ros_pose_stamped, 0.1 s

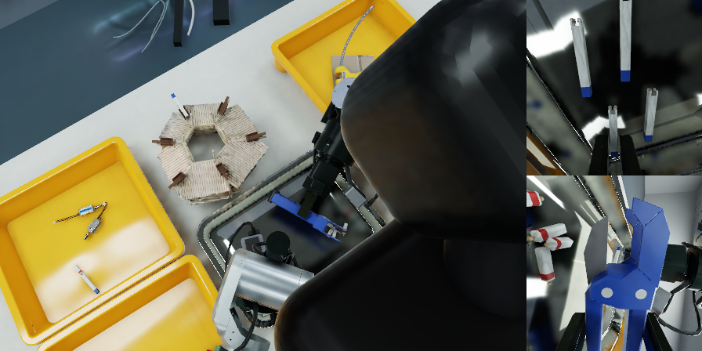R 222 -38 53, -41 84 -35, -16 32 94, 45. L 137 118 24, 0 -1 -100, -34 -94 1, 6. Camera 89 156 891, 28 -19 -94, -57 -82 0
right_pose: {position: {x: 0.2217, y: -0.0383, z: 0.0535}, orientation: {x: 0.186, y: -0.802, z: -0.554, w: 0.127}}
right_gripper: {position: 0.0453}
left_pose: {position: {x: 0.1370, y: 0.1180, z: 0.0237}, orientation: {x: 0.985, y: -0.171, z: 0.000, w: 0.003}}
left_gripper: {position: 0.0062}

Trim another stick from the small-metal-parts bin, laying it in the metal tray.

right_pose: {position: {x: 0.2216, y: -0.0383, z: 0.0534}, orientation: {x: 0.186, y: -0.802, z: -0.554, w: 0.127}}
right_gripper: {position: 0.0431}
left_pose: {position: {x: 0.1371, y: 0.1182, z: 0.0188}, orientation: {x: 0.985, y: -0.173, z: 0.000, w: 0.003}}
left_gripper: {position: 0.0000}
